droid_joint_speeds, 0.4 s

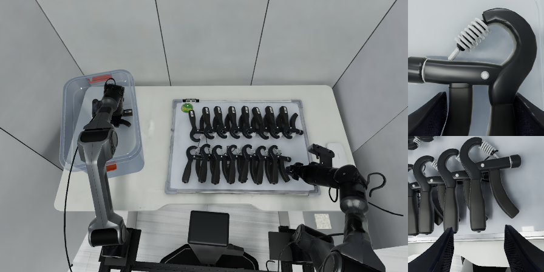R joints -21 60 -32 35 55 -28, 214 -285 153, 41 34 -85, -12 -90 -42, 46. L joints 8 140 -112 19 61 -103, 499 423 24, 9 29 -95, 98 16 15, 56. Camera -89 6 961, 47 2 -88, 3 -100 -1

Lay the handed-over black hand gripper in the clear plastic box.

[0.09, 0.04, 0.18, 0.21, -0.25, -0.17, 0.53, -0.01, -0.03, 0.03, -0.01, -0.03, -0.02, 0.24]
